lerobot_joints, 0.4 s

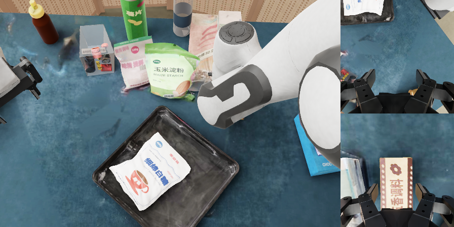R joints 4 19 8 -142 -21 157 81, 446 -153 24, -2 -10 -99, -100 8 1, 65. L joints 1 -45 9 -160 7 115 92, 300 308 282, -1 1 -100, -74 68 1, 70. Camera 41 -11 853, 41 2 -91, 5 -100 0
{"right_j1.pos": 3.7, "right_j2.pos": 18.7, "right_j3.pos": 7.8, "right_j4.pos": -142.4, "right_j5.pos": -20.9, "right_j6.pos": 157.5, "right_j7.pos": 80.5, "right_grip.pos": 77, "left_j1.pos": 1.3, "left_j2.pos": -45.3, "left_j3.pos": 9.0, "left_j4.pos": -160.0, "left_j5.pos": 7.3, "left_j6.pos": 114.6, "left_j7.pos": 92.0, "left_grip.pos": 83}

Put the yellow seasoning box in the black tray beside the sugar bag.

{"right_j1.pos": 4.0, "right_j2.pos": 18.7, "right_j3.pos": 7.7, "right_j4.pos": -142.1, "right_j5.pos": -21.2, "right_j6.pos": 157.0, "right_j7.pos": 81.1, "right_grip.pos": 30, "left_j1.pos": 1.3, "left_j2.pos": -45.3, "left_j3.pos": 9.0, "left_j4.pos": -160.0, "left_j5.pos": 7.3, "left_j6.pos": 114.6, "left_j7.pos": 92.0, "left_grip.pos": 82}
